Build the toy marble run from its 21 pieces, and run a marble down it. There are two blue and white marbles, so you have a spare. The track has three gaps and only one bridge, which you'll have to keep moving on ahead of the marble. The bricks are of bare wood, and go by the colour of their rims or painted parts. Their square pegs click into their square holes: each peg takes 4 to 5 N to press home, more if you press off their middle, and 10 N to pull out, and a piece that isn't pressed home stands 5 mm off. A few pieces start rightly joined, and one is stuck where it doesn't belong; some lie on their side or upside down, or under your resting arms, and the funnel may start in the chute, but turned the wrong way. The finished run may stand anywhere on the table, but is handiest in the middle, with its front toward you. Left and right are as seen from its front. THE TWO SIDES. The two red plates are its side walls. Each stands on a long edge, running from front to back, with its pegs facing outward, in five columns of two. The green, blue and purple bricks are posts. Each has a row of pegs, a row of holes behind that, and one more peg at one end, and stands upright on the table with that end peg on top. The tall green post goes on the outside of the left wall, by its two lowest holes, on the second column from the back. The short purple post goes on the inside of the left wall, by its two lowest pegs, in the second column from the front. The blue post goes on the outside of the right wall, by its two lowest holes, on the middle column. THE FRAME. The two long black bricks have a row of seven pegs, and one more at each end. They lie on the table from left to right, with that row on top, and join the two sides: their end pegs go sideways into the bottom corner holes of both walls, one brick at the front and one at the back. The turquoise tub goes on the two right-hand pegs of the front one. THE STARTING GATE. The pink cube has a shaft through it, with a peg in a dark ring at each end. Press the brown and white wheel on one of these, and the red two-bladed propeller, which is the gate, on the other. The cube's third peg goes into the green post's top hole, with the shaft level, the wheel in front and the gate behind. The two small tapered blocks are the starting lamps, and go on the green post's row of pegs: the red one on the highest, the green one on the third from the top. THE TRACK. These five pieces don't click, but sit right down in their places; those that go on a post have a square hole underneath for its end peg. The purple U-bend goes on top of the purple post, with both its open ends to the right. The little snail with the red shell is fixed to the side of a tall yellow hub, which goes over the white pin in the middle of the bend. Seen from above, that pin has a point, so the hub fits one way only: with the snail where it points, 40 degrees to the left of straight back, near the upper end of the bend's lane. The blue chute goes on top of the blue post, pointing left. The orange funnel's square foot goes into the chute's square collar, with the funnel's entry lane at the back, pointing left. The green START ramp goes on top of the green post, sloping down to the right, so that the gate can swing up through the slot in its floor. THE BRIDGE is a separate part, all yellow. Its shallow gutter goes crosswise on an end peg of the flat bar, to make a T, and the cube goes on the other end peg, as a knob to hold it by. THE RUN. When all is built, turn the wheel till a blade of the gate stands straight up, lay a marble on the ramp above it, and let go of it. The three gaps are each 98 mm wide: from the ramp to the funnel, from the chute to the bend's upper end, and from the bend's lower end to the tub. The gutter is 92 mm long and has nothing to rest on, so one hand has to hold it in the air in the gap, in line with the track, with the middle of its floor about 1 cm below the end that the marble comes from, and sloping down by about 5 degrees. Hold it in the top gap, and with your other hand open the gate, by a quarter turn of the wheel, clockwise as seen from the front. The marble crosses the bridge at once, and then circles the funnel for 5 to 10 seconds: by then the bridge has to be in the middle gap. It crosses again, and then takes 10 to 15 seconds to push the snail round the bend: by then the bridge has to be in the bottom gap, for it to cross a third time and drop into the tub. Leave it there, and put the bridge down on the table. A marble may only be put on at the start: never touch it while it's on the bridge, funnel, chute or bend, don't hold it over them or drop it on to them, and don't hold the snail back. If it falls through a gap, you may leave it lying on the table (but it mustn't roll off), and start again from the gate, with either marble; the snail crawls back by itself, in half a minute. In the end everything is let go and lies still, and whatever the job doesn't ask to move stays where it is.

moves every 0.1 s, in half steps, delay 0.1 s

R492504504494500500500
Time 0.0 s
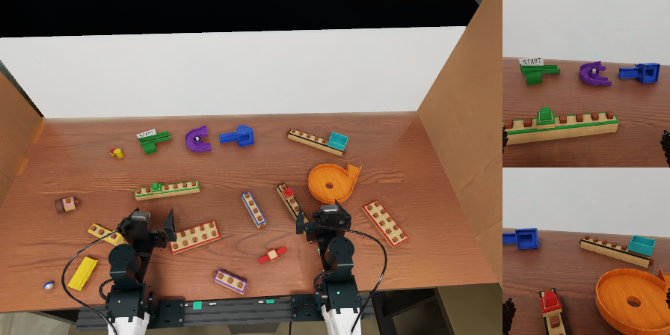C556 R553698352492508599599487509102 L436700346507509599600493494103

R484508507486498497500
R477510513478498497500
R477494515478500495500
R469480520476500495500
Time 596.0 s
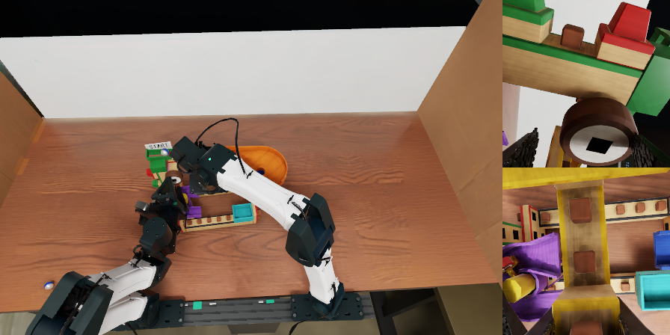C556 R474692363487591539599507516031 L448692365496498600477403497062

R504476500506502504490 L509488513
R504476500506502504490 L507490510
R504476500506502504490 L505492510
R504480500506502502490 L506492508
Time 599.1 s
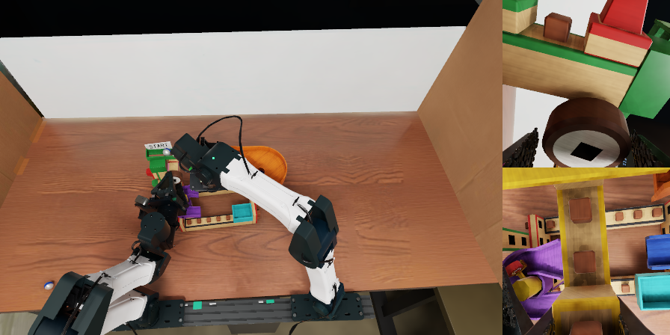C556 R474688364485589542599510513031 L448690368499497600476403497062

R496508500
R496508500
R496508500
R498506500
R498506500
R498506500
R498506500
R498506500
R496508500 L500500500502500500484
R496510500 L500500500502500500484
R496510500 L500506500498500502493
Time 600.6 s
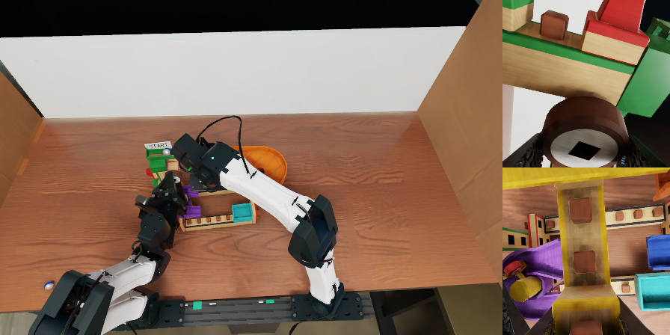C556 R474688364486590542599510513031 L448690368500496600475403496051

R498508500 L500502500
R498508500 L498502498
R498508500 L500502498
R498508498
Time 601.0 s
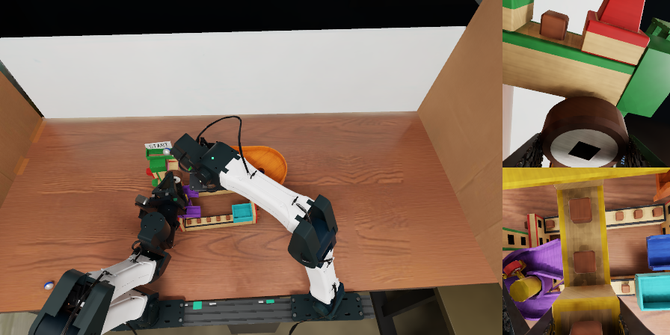C556 R474688364486590542599509513031 L448690368500496600475403496051

R498506498
R500506498
R500506498
R500506498
R500506498
R500506498 L496502500
R500506498 L498502500
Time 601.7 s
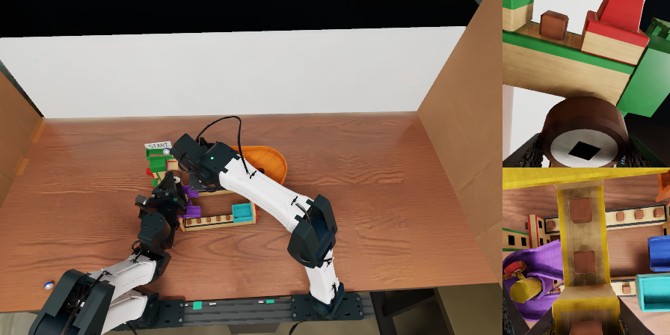C556 R474688364486590542599510513031 L448690368499496600476403496051

R500506498
R500506498
R500506498 L498502500
R500504498 L498502500497500510500
R502506498 L498502500497500520500
R502504498 L498502500494498536500
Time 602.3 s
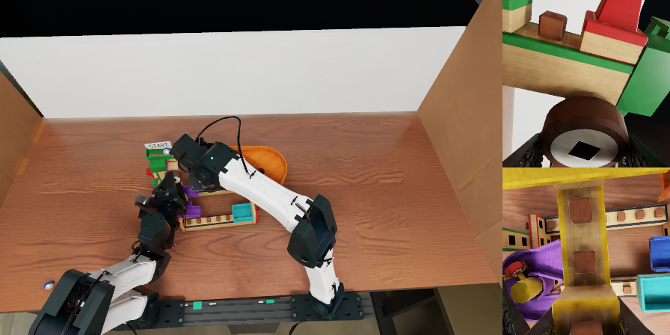C556 R473689364485590542599510513031 L448690368499496600478403496051

R502504498 L500502500493500548500
R502504498 L500502500493500560500
R502504498 L502502500490500568500
R502504498 L502502498490500576500
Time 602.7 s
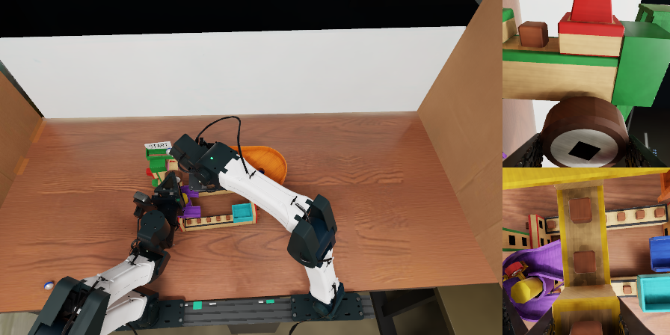C556 R473689364485590542599510513031 L448690368500499600501400499051

R502504498 L500502500489500580500
R502504498 L498502500489498582500
R502504498 L498502500489498584500
L498502500489498584500
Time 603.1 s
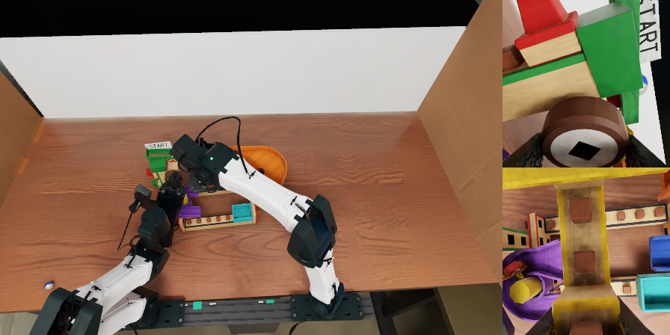C556 R473689364486590542599509513031 L448690368499505600538408505051

L498502500489498586500
L498502500489500584500
L498502500489500582500
L498500498490500574500
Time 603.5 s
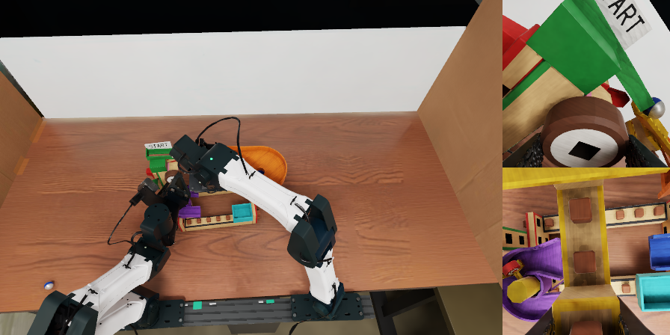C556 R474689364486590541599509513031 L448690368496509599571431509051

L498500500490498568500
L498500500493500554500
L498500500493500544500
L500500500496500528514
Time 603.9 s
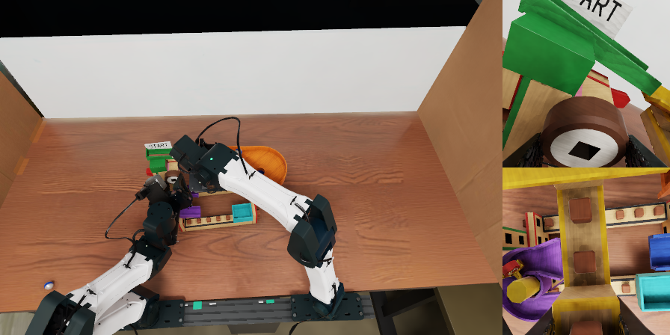C556 R474690364486590541599509513031 L448690368492511599589457512051

L500500498497500516513
L502500494498500508508
L505498490
L505494480
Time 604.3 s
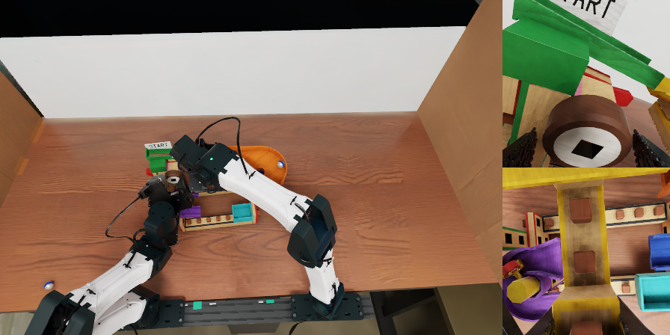C556 R474690364486590541599509513031 L448691368491512599593465513064

L504490472
R500500498498500500490 L490478467
R498502496 L476472465
R499510484 L452456469
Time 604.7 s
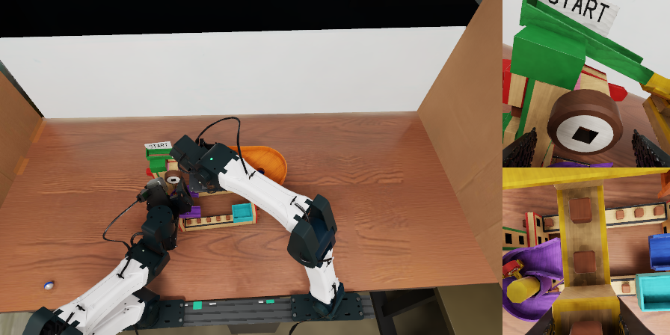C556 R474690364486590541599509513031 L447689363491513599593466513064

R497518474 L437440476
R502528460498500496490 L427432482504506498500
R507520454500502496490 L431432482504512498500
R513514455504504492490 L441444485504518500500
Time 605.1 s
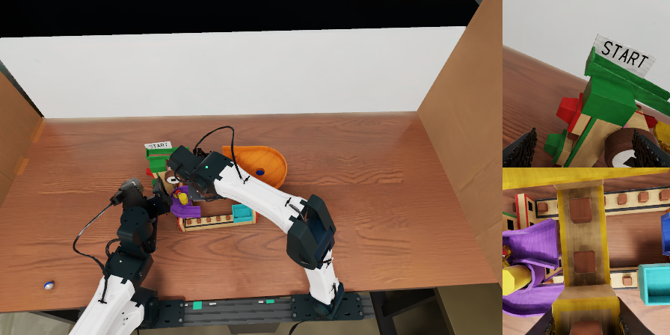C556 R473697359490592538599505515031 L432680358482512598592466521064

R515512457509504490490 L455452487502524500500
R516514467509506488490 L478464493500528500500
R518516473509506488490 L494472496500528500500
R519514483509506490490 L514484501500526500500
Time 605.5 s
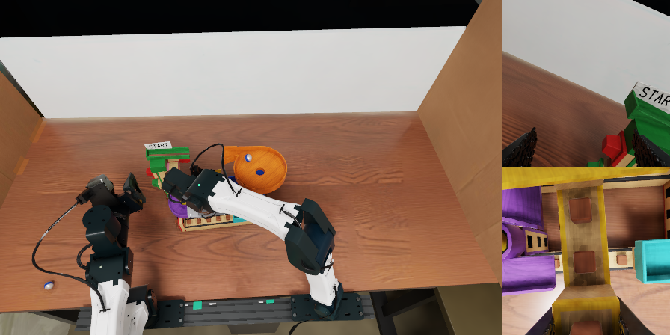C556 R474703351497592539599496516031 L418672355481511598592466522064

R521516489508506492490 L520498501498522500500
R516510495506504496490 L522502501498516498500
R514506497506504500490 L516500501498512498500
R512500501506504504490 L512500501498508498500
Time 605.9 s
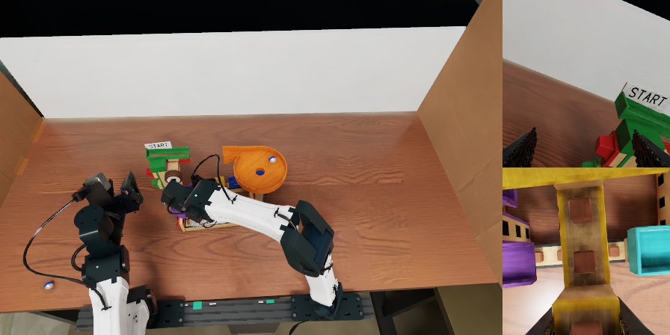C556 R476709348503592540598490515031 L419671356488510599593467515064

R510494501506502504490 L510500499498508498500
R510492501 L508500498498506498500
R510494501 L508500498498506498500
R510492501 L506500498
